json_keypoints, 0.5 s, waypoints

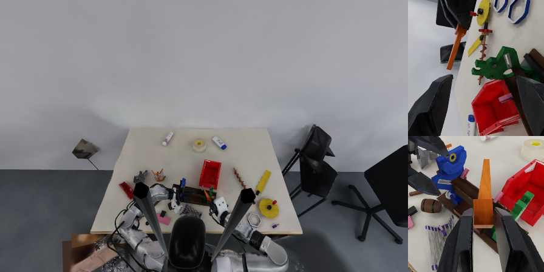R 256 -68 206, 71 61 -36, 63 -78 -7, 15. L 276 23 201, 12 -93 -36, -29 31 -91, 60. Camera -49 -47 1061, 65 3 -76, 6 -100 1
{"right": {"points": [170.1, -140.5, 248.4, 244.4, -54.1, 206.8, 266.6, -81.6, 204.4]}, "left": {"points": [261.7, 133.7, 244.2, 264.6, 35.0, 165.2, 287.5, 10.1, 237.7]}}

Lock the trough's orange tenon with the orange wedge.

{"right": {"points": [180.3, -153.7, 215.7, 281.9, -107.7, 170.2, 288.0, -126.8, 169.0]}, "left": {"points": [261.8, 179.2, 233.1, 258.3, 73.1, 157.2, 319.2, 62.1, 238.9]}}
